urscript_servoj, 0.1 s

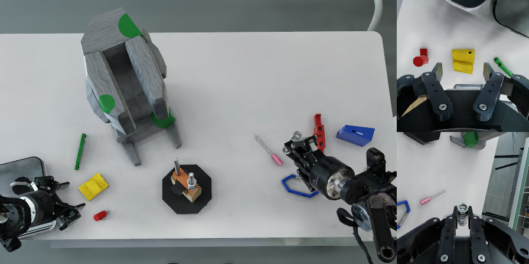R joints 35 -55 32 114 -10 -23 -28, 381 -185 223, 58 40 -71, 68 25 69, 19. L joints -21 59 -24 -82 -47 8 24, 287 338 60, 32 -38 -87, 76 65 0, 66. Camera 141 18 1183, 28 1 -96, 2 -100 0
servoj([0.6079, -0.9570, 0.5652, 1.9912, -0.1681, -0.3996, -0.4934]) # right
rq_move(199) # right
servoj([-0.3596, 1.0293, -0.4218, -1.4338, -0.8250, 0.1430, 0.4162]) # left
rq_move(62) # left

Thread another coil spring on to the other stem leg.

servoj([0.6139, -0.8787, 0.7080, 2.0596, 0.0831, -0.5971, -0.4817]) # right
rq_move(255) # right
rq_move(61) # left
